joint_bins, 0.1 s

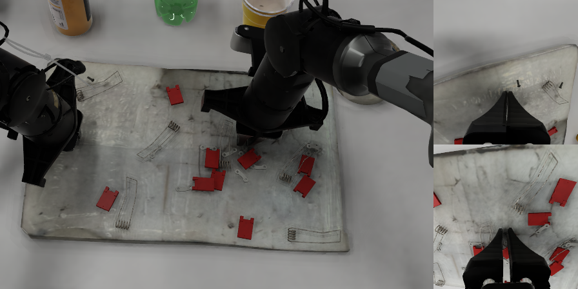R joints 28 123 -80 9 49 28, 354 -82 22, 3 16 -99, -7 -98 -16, 5. L joints -26 108 -57 4 26 -105, 341 142 27, 25 -12 -96, 94 -22 27, 0. Camera -3 4 710, 44 -6 -89, 0 -100 7

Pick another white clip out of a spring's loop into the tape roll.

127 125 128 129 129 127 0 128 129 128 128 127 128 0
